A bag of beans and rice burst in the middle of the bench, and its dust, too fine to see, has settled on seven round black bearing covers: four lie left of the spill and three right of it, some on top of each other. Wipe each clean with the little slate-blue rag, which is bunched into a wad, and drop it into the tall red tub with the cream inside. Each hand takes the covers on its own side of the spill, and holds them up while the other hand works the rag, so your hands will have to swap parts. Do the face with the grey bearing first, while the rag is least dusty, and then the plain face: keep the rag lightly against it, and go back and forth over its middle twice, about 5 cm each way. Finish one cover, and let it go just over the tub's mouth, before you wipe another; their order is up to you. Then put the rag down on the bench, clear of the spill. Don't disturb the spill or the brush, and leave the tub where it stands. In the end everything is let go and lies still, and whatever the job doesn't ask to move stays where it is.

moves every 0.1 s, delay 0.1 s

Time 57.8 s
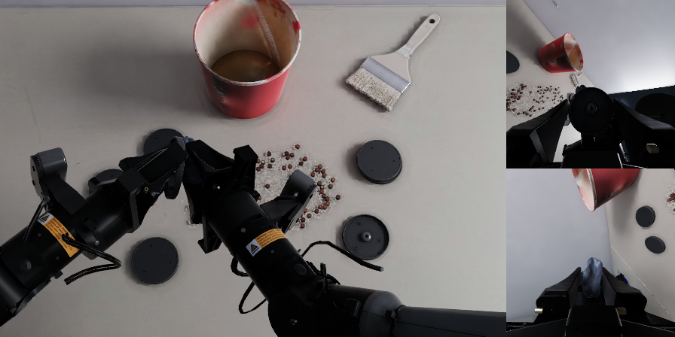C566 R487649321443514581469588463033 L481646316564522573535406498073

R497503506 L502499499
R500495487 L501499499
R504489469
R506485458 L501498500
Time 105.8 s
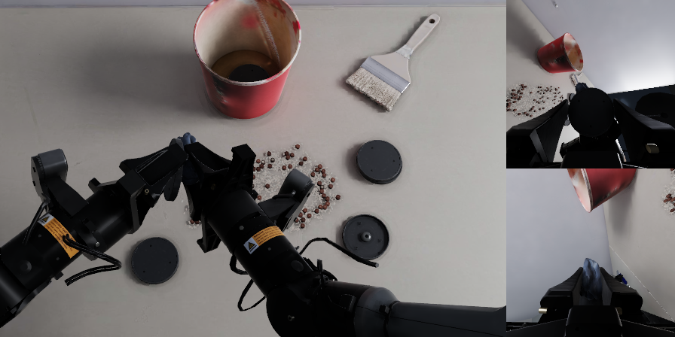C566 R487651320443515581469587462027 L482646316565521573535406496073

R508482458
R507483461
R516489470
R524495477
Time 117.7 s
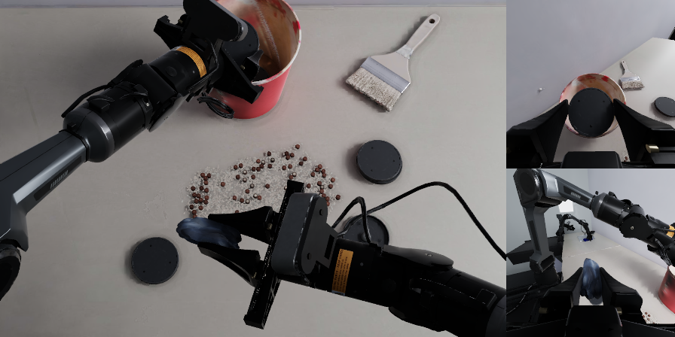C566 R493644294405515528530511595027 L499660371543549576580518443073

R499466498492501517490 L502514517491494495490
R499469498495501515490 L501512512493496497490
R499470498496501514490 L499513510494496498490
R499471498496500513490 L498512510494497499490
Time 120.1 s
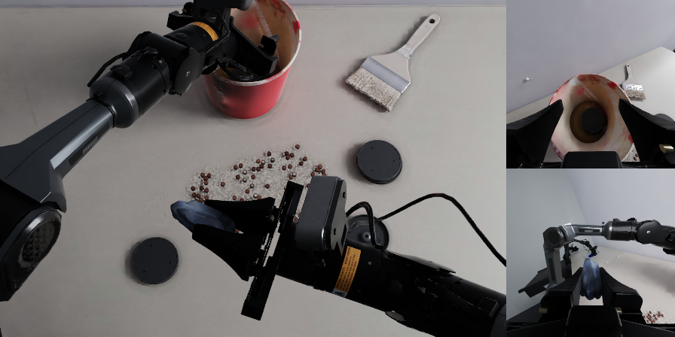C566 R492633295405496532528538588027 L502666380541556572587500451093

hold
R503502504496504501490 L494500487499500500500
R506504507493507503490 L488500473498500500500
R509507510490509504490 L483497463497500500500
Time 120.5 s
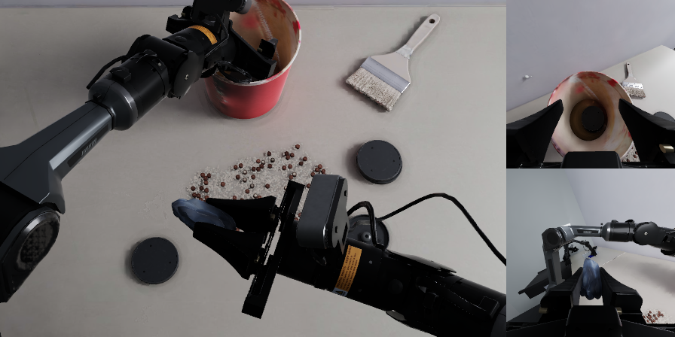C566 R493632295406495533529540587027 L501667377540558571587500451093

R508510507491507502490 L488491472
R508513506491508502490 L489493473500500498500
R508513505490508502490 L488499470499500498500
R509515507489510502490 L485504465498499498500
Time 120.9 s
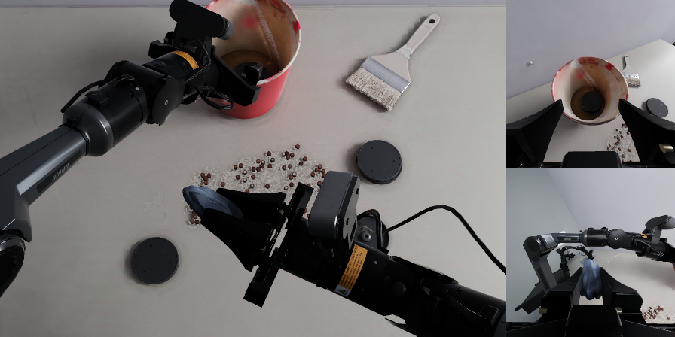C566 R496633299410494543535551579027 L495669365540561569587498452093

R508512505491507501490 L489501474
R508513505491508501490 L489503474500499498500
R508514504490508502490 L489505471500498498500
R509516504488509502490 L487509465499498498500
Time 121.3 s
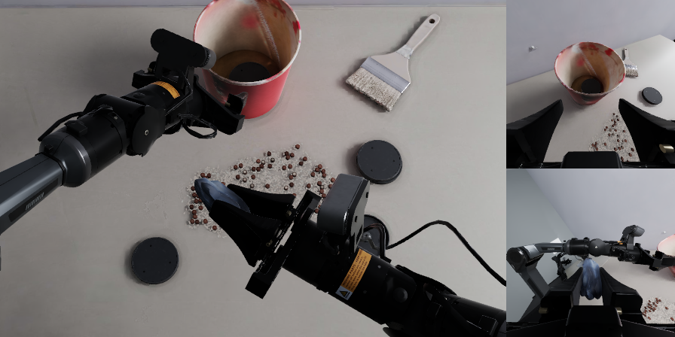C566 R498634300414494551538559571027 L490672357539563568588496453093

R507514503490507501490 L492505474
R507512503491507502490 L493506474499498498500
R507512502490506502490 L492508471499497497500
R508513503488507503490 L489511466499496497500
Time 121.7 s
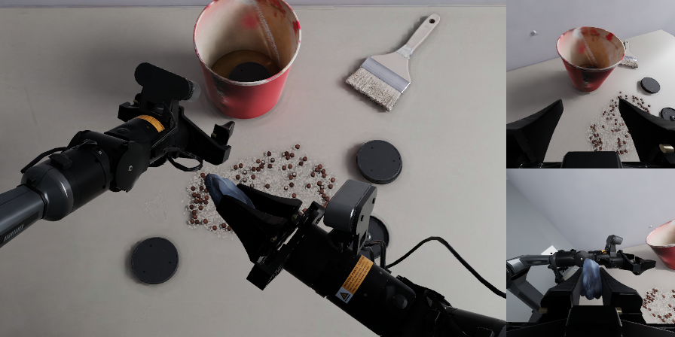C566 R500636302420497560541569559027 L485677345538564567590493456093

R506511502491505502490 L492508474500497498500
R504510500486503507490 L492508475500497499500
R502508498481500512490 L491509472500497499500
R501507498476499517490 L488513467499496500500
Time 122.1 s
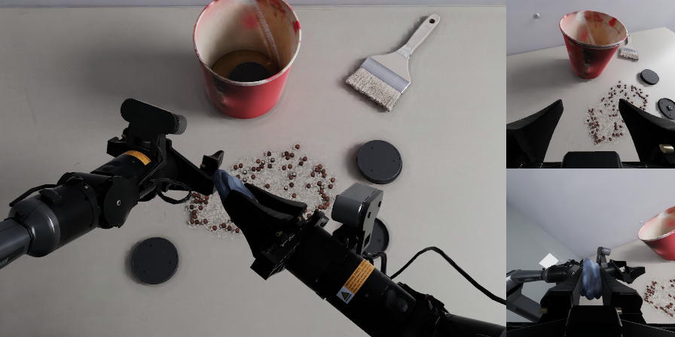C566 R501637303423499564537580547027 L481682335535566567591491460093

R501507497481499513490 L492509477
R501507497477499516490 L492509477500497500500
R501507497472498521490 L490510474500496500500
R501507498471498521490 L490510473500496500500
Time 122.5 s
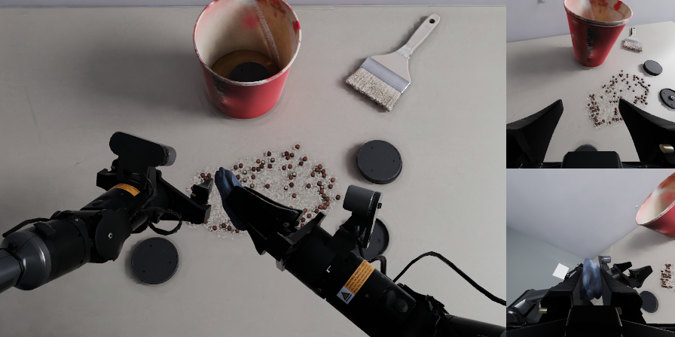C566 R502637303423498564518595524027 L477687326532567567593491465093

R501507498468498524490 L488512471500494501500
R500507497466497526490 L488513470500493501500
R500508497475498518490 L491508479501495501500
R502511499480503512490 L491508481501495501500
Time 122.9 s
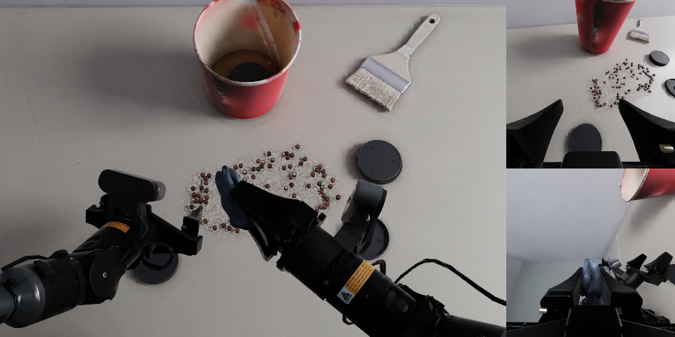C566 R501637303423498564489599489027 L472692316525569567596492472093

R503514501484506507490 L492508481501495502500
R503514502487507505490 L494506483501496502500
R503514501487508504490 L493506485500496502500
R502514500488509502490 L494505487500496502500
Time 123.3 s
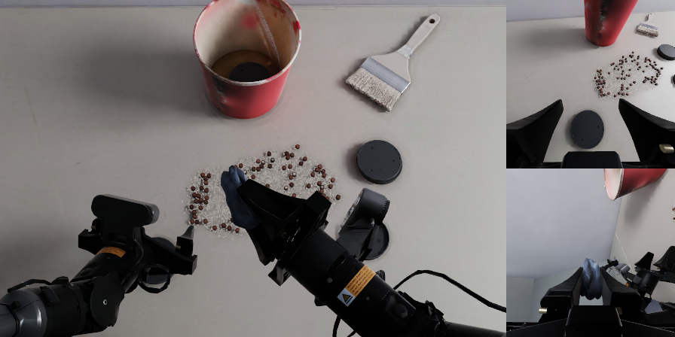C566 R503639304427500569479595478027 L470694312521570569597495476093

R502514500489509501490 L494505487500497502500
R501512501492507499490 L496504490500498502500
R501512500493506499490 L496504492500498502500
R500511498494505499490 L497503493
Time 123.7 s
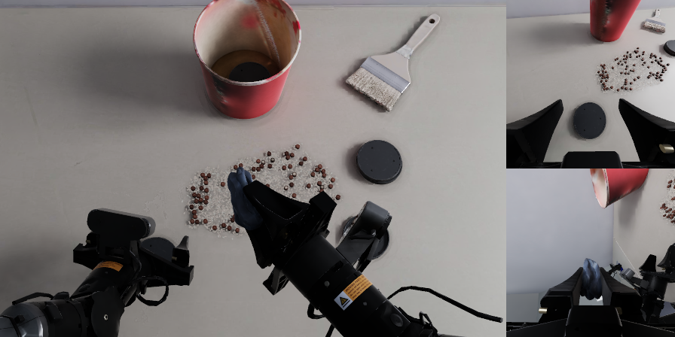C566 R504640304434505575472591470027 L468696308517570569598496480093

R500511497493506499490 L497504492500499502500
R501511497493506498490 L497505491500499503500
R501512497493506498490 L497505492500498503500
R500511498495504498490 L496505493
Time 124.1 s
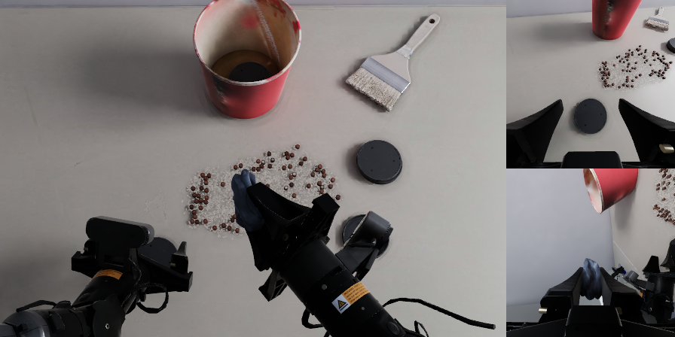C566 R505641304440509580467588465027 L467697306514570570598498482093

R499510498497502497490 L497503496
R498509498499500497490 L499502497
R497508497500499496490 L500502498
R497508497500499496490 L501502499
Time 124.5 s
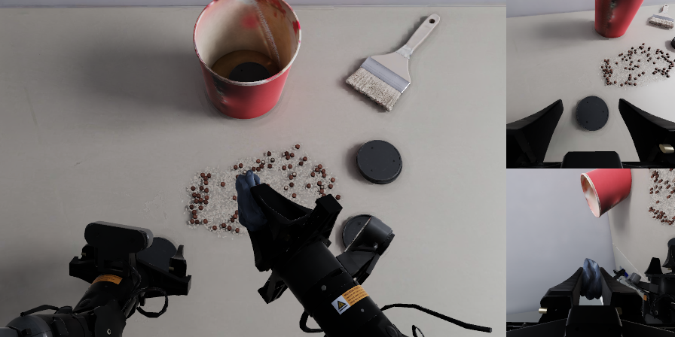C566 R506642304442511581465586464027 L466697305512570570599499483093

R497508497500499496490 L500502499
R497507498
R498505499
R499503499
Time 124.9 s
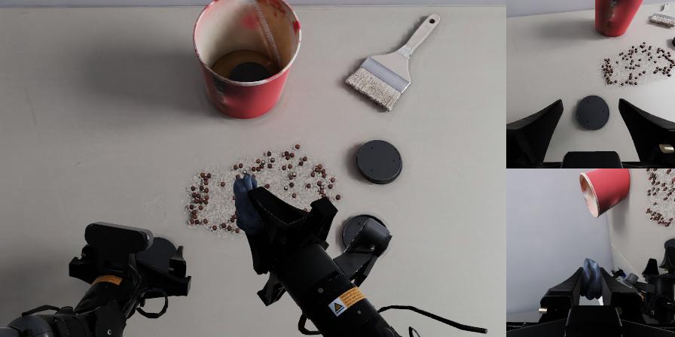C566 R505643303442512580468587464027 L466698305512570570599500483093

hold
hold
hold
hold
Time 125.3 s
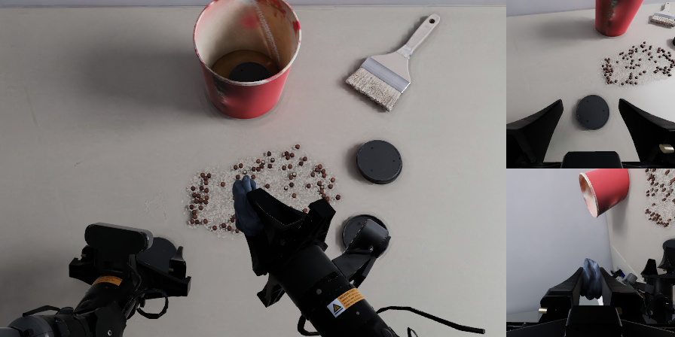C566 R505643303442513580468588463027 L466698304512571570599500484093

L502513500
L503527500
L504531500
L505528501
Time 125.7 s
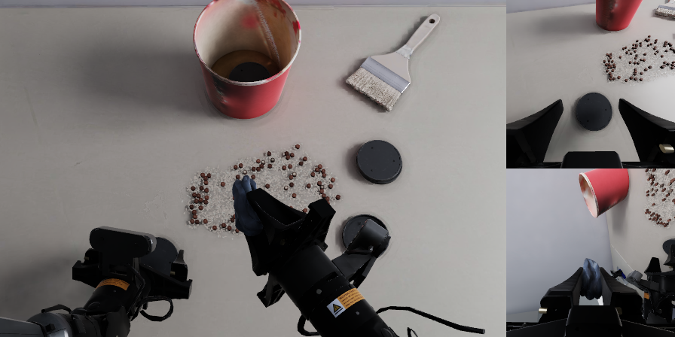C566 R505643303442513580468588463027 L466705304510571570599502483093

L504518501
L502511501
L501505501
L500502501
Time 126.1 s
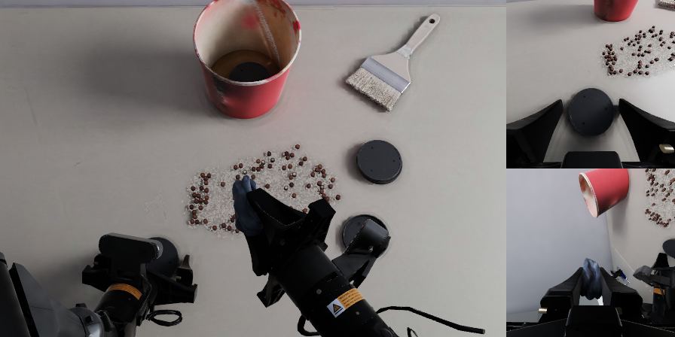C566 R505643303442513580468588463027 L467710305512571570599501483093

hold
hold
hold
hold
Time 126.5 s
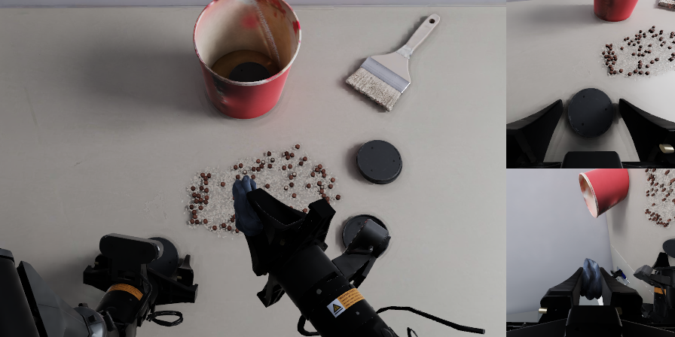C566 R505643303442513580468588463027 L467710305512570570599500483093

L500499501500500500460
L500499501500500500460
L500500500500500500460
L500500500500500500460
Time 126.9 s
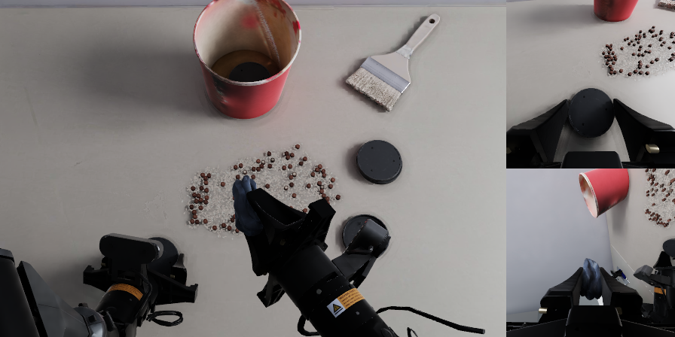C566 R505643303442513580468588463027 L467710305512570570599500483073

L500500500500500500460
L500500500500500500460
R499500500 L500492500
R498500501 L500485500
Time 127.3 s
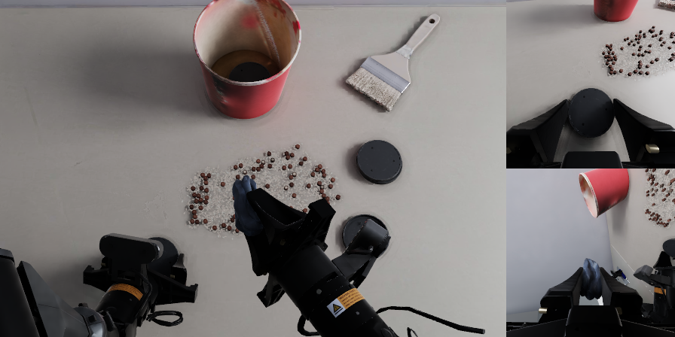C566 R505643303442513580468588463027 L467710305512570570598500483073

R496500501 L499472499
R495500501 L497464498
R496498500 L498473498
R495497500 L504474500499499493490
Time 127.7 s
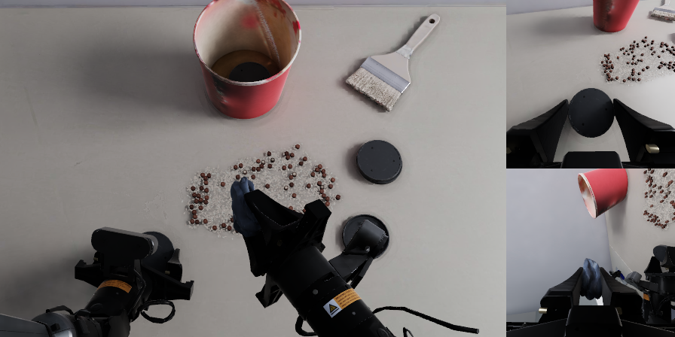C566 R504645303442514580470588463027 L466701305512570571598501482073

R494496501 L508470501499498484490
R493497500 L512466503501499478490
R493497500 L512467503501499476490
R494497500 L512470504501500475490
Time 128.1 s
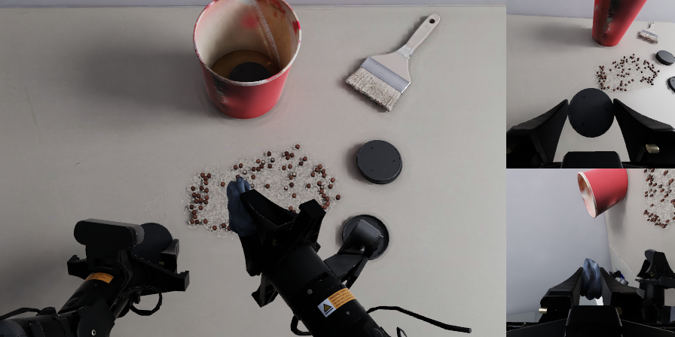C566 R503645303442514581470588463027 L468690306523566572597483484073

R494497499499499503490 L513471504502501474490
R493497499 L514471505502501473490
R493497498 L515469505501501473490
R492497498 L516466506500500474490
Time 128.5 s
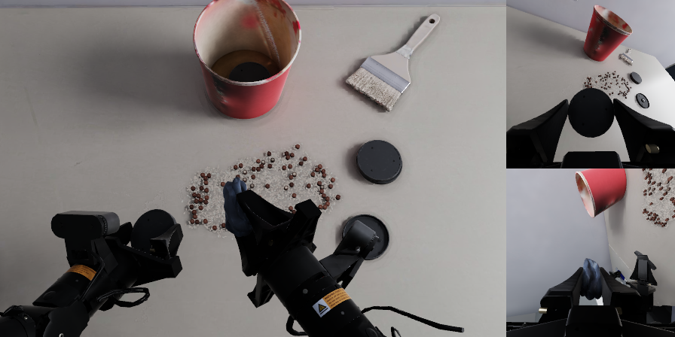C566 R502646303442514581469588463027 L471683307538556573590459484073

R492497498 L516463507500500474490
R493497498 L516459509499500474490
R493496498 L517453512499500473490
R492496499 L516449512498499474490
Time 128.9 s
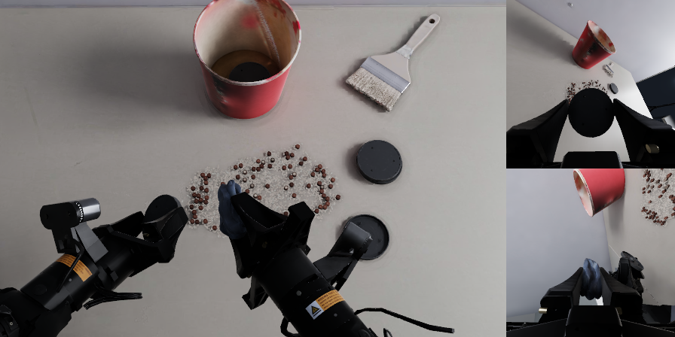C566 R500647303442515580469587462027 L476671310553543573573433487073

R492496499 L515449512498499474490
R493496499 L509463509498499482490
R492496500 L508463508498499482490
R491496501 L509458508498499480490
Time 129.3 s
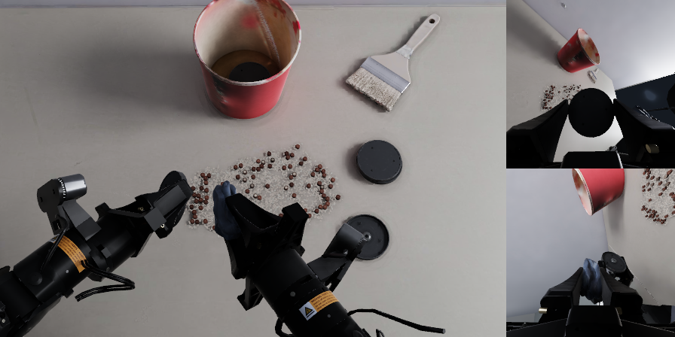C566 R499647303442515580469587462027 L479661313560535572558419491073

R493496501 L507463507499499483490
R491495504 L507463506499499483490
R490495505501500502490 L506465506499499484490
R491495505 L504469505500499486490
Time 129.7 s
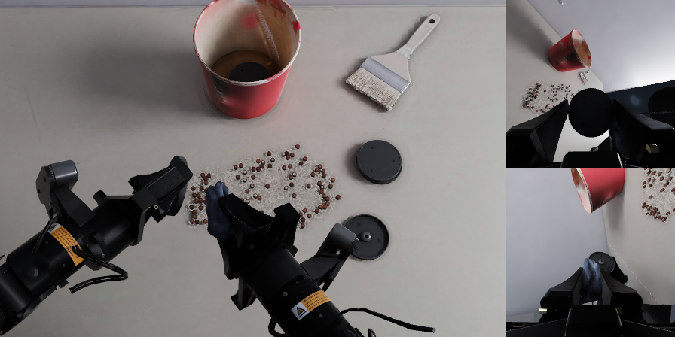C566 R496647303442514580470588463027 L481653314564528572543410497073

R490496508 L503476504501499491490
R489496511 L502483502503500495490
R489496510 L501486502503500497490
R489497507 L501487502503500497490
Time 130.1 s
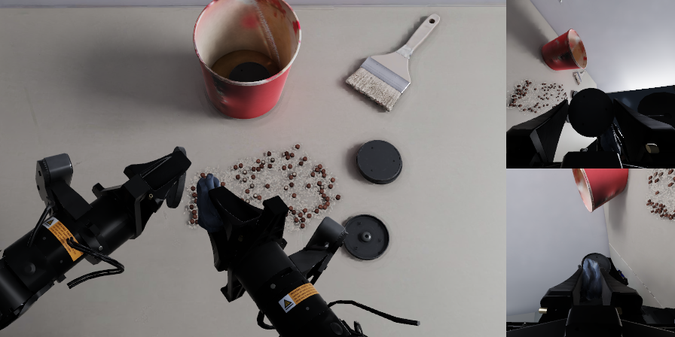C566 R494647305443513581469588464027 L482650315565525572537407499073

R490497506 L501487502503500498490
R490497506 L501489502503500498490
R491497505 L501492501
R491497503 L500497501
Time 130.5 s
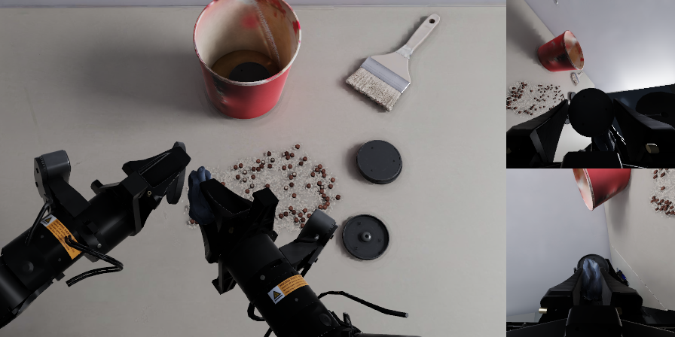C566 R491647308443513581469588464027 L482647315565522572535407497073

R490497503
R490496503
R493497502
R495497501
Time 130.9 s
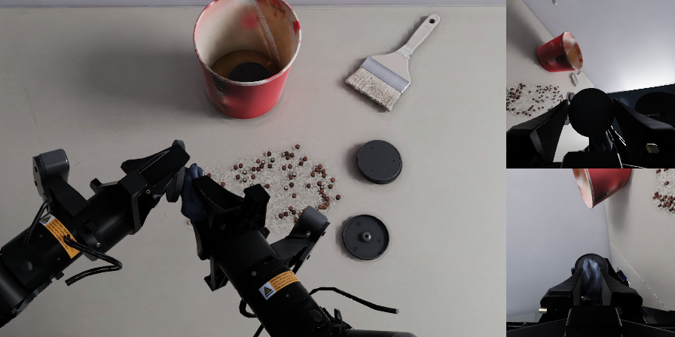C566 R489647308443513581468588464027 L482647316565522573535406497073

R496497500
R496497500
R496497500
R496497500
R497497500
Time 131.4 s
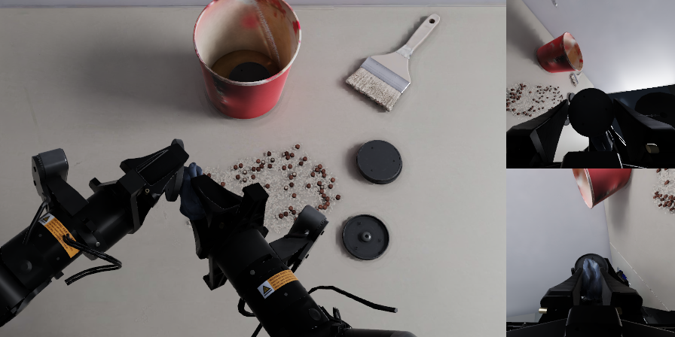C566 R489647308443513581468587463027 L482647316565522573535406497073

R497498500
R498498499
R498498499
R498498499
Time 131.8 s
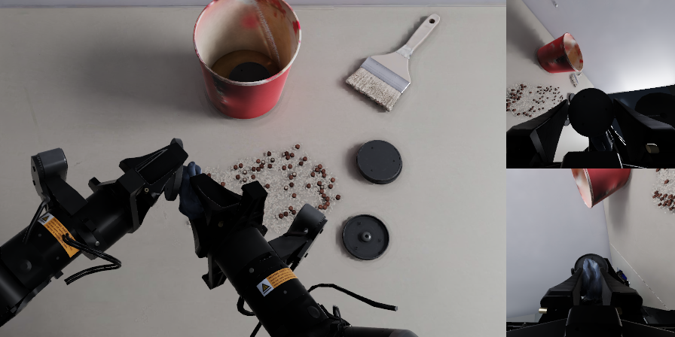C566 R489646309442513581468587463027 L482646316565522573535406497073

R498498499
R499498499
R499498499
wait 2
R499502508
R498505515
R495509526
R494513534
R495512530500500500490
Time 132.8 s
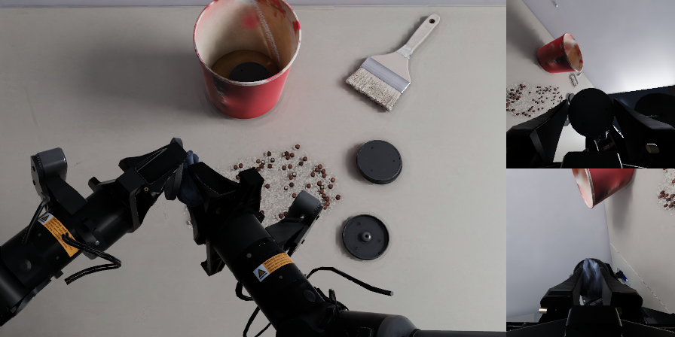C566 R488649316442513580469587463027 L481646316565521573534406497073

R495509526
R497508523
R500504505
R502499488
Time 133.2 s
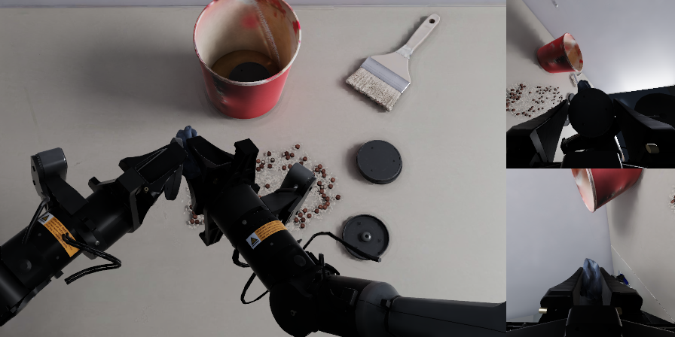C566 R487651323442513580469588464027 L482646316565522573535406497073

R505493472
R507489460
R508486456
R507488458
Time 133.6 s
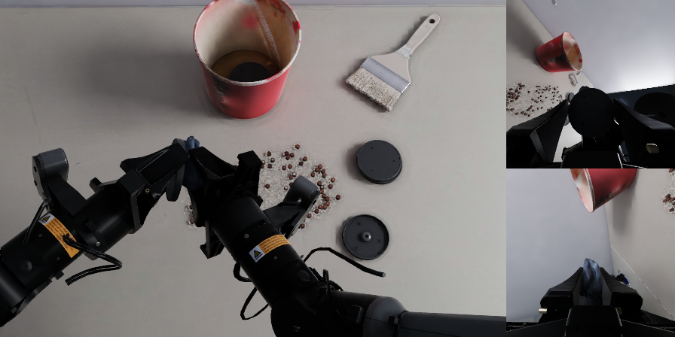C566 R488649315443514581468587463027 L482646316566521573534406496073

R506487461 L498502501
R502495482 L498502501
R499502502 L498502501
R495507520 L497503502
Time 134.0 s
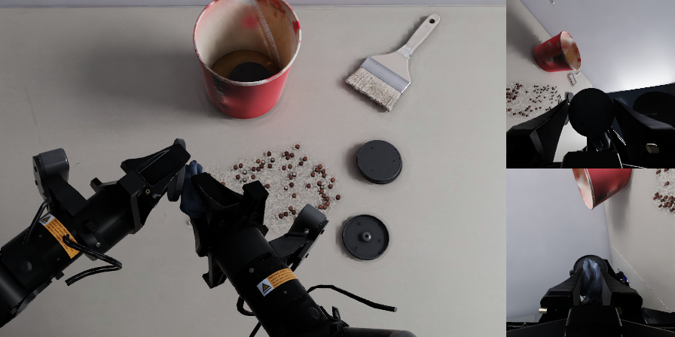C566 R489646309443513581468587463027 L482645316566520573533406496073

R494512531 L498503501
R493513535
R494513533
R495510531 L502498498
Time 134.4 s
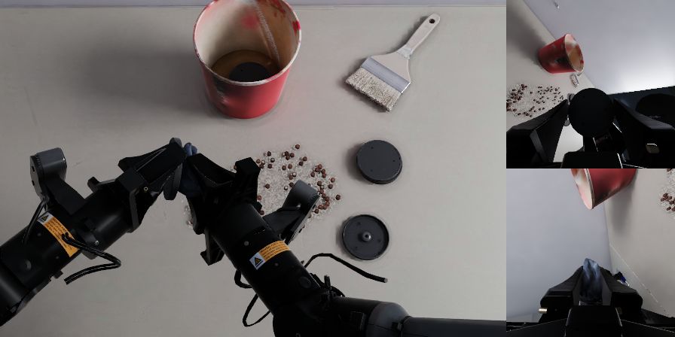C566 R487650319441514580470588463027 L481647316564522573535406498073

R499503510 L502498499
R503499490 L502498499
R506493472 L502498499
R508489460 L501498499
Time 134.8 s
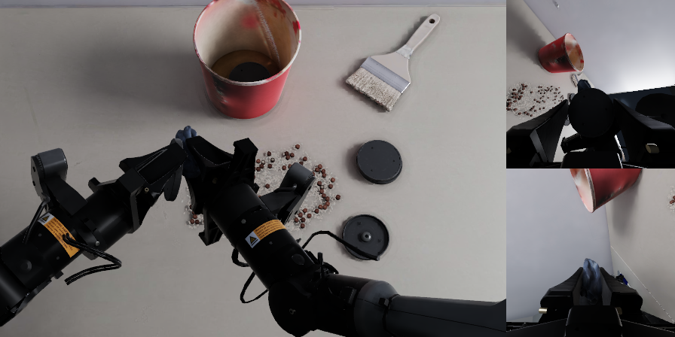C566 R487651322442514580469587463027 L482647316564522573535406498073

R508486457
R506486459
R506486462 L498501502
R513494469 L498502502
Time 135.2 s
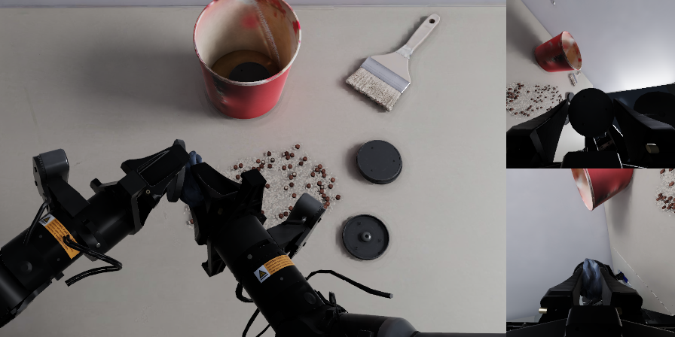C566 R489647310444513581468587463027 L482646315566521572534406496073

R522500476 L497502502
R521506483502492496490 L497508499503501508490
R521513491504488492490 L496513496508503514490
R518519498505484488490 L495518493511505519490
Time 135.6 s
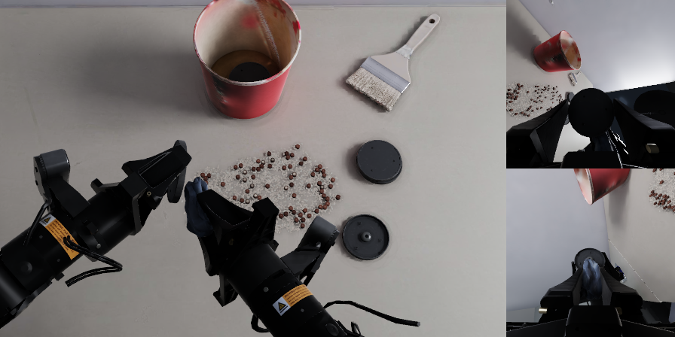C566 R492646303436513576474589463027 L483647315567521572539408492073

R515522501505482487490 L494521491512506521490
R514521503504481486490 L494521490513507521490
R514519503504481486490 L493520490513507521490
R513515501505482485490 L493518491514508521490
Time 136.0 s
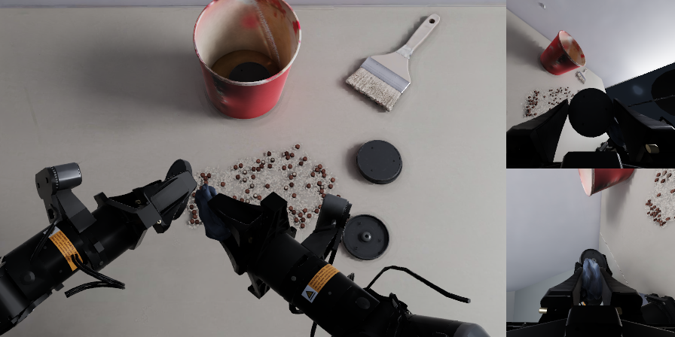C566 R495650304422519560496594466027 L482654311567528568557421476073

R512512498506483484490 L494516492514508521490
R510509497516487481490 L495515494513509520490
R507506498526489480490 L497515496513509520490
R505501500538489477490 L498514497513509520490
